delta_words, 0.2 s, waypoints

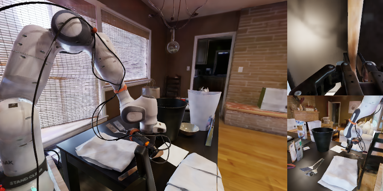R 29 479 593, 1 100 -1, -67 2 74, 18. Camera 522, 0 22 98, 100 -1 0

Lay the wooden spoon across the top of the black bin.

R left 10 up 61 near 1 cw 1 tipleft 1 close 18
